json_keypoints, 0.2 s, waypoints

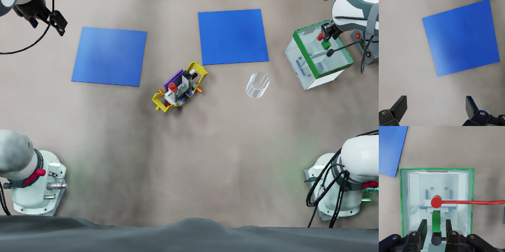R 440 -487 205, 0 0 -100, 36 -93 0, 31. L 398 435 293, 0 0 -100, -32 -95 0, 88. Camera -172 1 1146, 29 0 -96, 1 -100 1
{"right": {"points": [439.9, -487.5, 325.5, 431.2, -463.5, 205.5, 449.5, -511.4, 205.5]}, "left": {"points": [397.8, 434.4, 412.9, 380.9, 383.5, 292.8, 415.3, 485.5, 293.0]}}

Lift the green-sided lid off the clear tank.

{"right": {"points": [435.8, -488.2, 308.3, 426.9, -464.0, 188.3, 445.4, -512.2, 188.3]}, "left": {"points": [397.6, 434.5, 412.9, 380.5, 383.3, 292.9, 415.2, 485.8, 293.0]}}
